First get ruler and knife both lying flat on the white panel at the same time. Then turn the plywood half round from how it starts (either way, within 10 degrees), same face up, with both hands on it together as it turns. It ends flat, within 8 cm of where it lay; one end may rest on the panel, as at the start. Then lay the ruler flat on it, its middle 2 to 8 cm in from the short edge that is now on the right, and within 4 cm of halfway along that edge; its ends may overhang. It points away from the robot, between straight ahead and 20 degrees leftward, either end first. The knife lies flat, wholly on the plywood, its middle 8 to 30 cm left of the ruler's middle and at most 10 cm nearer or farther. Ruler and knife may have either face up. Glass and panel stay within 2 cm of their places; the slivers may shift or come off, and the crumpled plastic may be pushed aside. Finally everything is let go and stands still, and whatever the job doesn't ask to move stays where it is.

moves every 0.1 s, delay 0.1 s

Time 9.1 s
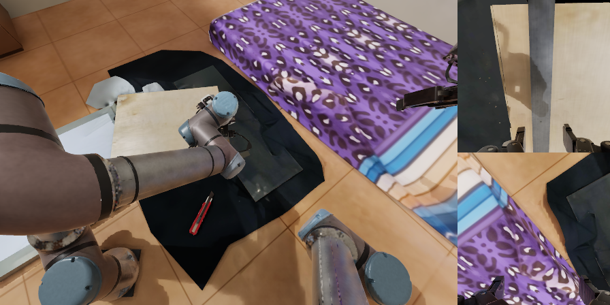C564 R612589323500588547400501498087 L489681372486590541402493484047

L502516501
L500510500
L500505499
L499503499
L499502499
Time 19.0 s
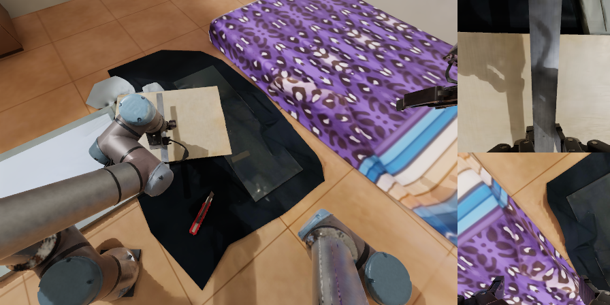C564 R612589323500588547400501498087 L430665353486591540403495477026

L384498462501496499490
L384498462501496499490
L386498462502496499490
L388498463502496499490
L397499466502497499490
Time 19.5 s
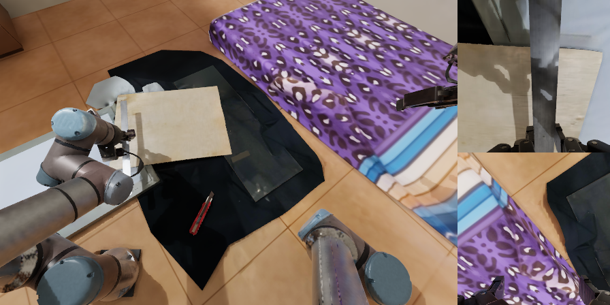C564 R612589323500588547400501498087 L395665342485591539404496473026

L406500468501497499490
L418505473
L428510476
L442520481
L453527485501499500490
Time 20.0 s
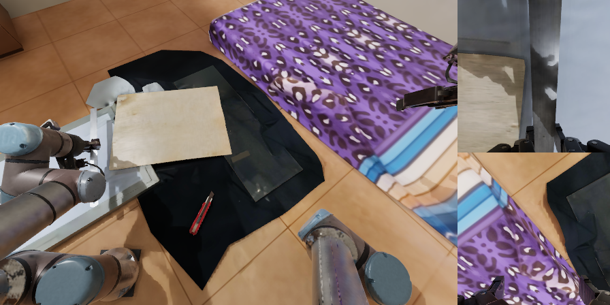C564 R612589323500588547400501498087 L367666333485591539405497470026

L467534490
L478539493
L487535496
L493529498
L497519499501500500521
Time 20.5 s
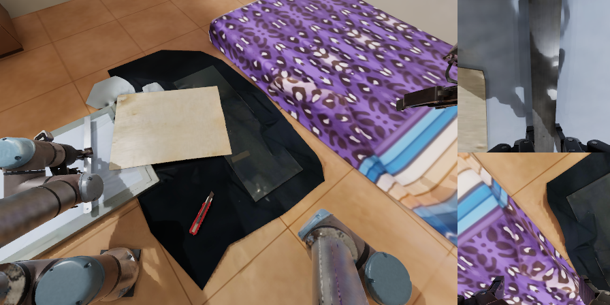C564 R612589323500588547400501498087 L357677329485591540405497469026

L499510500501500500521
L499504500501500500521
L500501501501500500521
L500500501501500500514
hold
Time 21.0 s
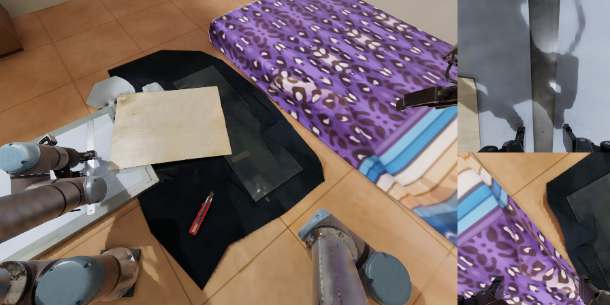C564 R612589323500588547400501498087 L357681329485590540405498469047

hold
hold
hold
L500494500
L500489500
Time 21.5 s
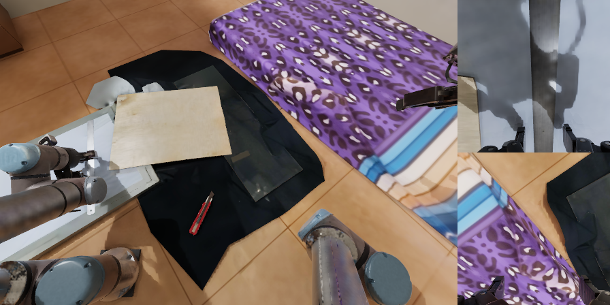C564 R612589323500588547400501498087 L357680329485590541405498469047

L501478499
L503468500
L510463497499501500500
L518461494499502500500
L530465489499504499500
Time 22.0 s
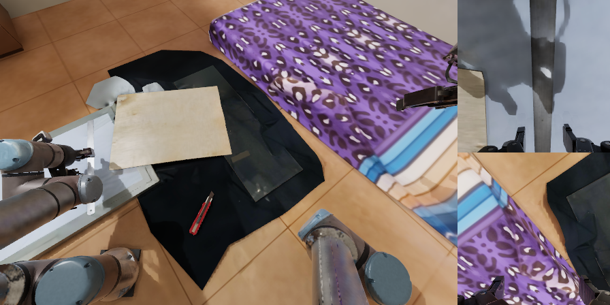C564 R612589323500588547400501498087 L358674329485590540405498470047

L540470486499505499500
L553478481498507499500
L563487476498508499500
L577493471497511499500
L589498468497513499500
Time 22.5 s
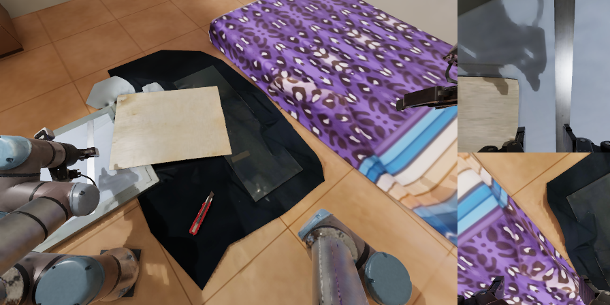C564 R612589323500588547400501498087 L371665324488591540403498475047

L599501467496516499506
L605503467495518499506
L608504470495519499508
L610504472495520500508
L605504476495520500505
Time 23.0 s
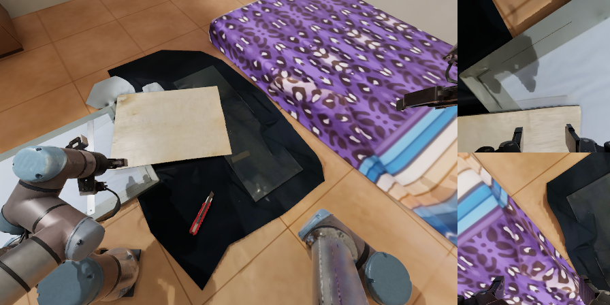C564 R612589323500588547400501498087 L401665315496593537400499492052

L599504478495519500505
L592503477496518500505
L587502476496517500500
L581502470496516500500
L577502466496515500500
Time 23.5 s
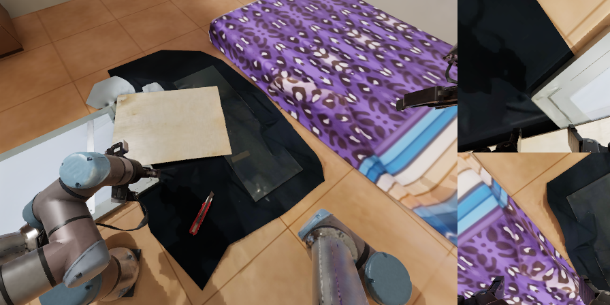C564 R612589323500588547400501498087 L430667308503594533401499512058

L573502457496515500500
L570502450496514501500
L569502439496515501500
L569501430496515501500
L565501428497514501500
